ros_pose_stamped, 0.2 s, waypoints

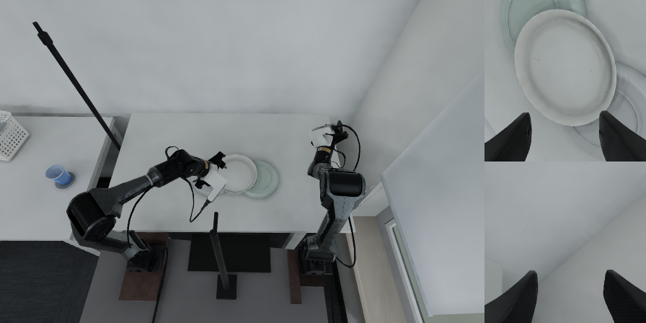R 455 -400 200, 92 -39 1, -28 -63 73, 49. L 259 36 164, 38 -35 -86, -64 57 -52, 50. Camera -190 -47 964, 53 0 -85, 2 -100 1
right_pose: {position: {x: 0.4550, y: -0.4001, z: 0.2001}, orientation: {x: 0.688, y: 0.144, z: 0.584, w: 0.405}}
right_gripper: {position: 0.0494}
left_pose: {position: {x: 0.2592, y: 0.0363, z: 0.1636}, orientation: {x: -0.392, y: 0.880, z: -0.246, w: 0.105}}
left_gripper: {position: 0.0495}

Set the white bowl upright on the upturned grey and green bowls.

right_pose: {position: {x: 0.4551, y: -0.4001, z: 0.2004}, orientation: {x: 0.688, y: 0.144, z: 0.584, w: 0.406}}
right_gripper: {position: 0.0495}
left_pose: {position: {x: 0.2619, y: 0.0377, z: 0.1677}, orientation: {x: -0.394, y: 0.877, z: -0.250, w: 0.111}}
left_gripper: {position: 0.0501}
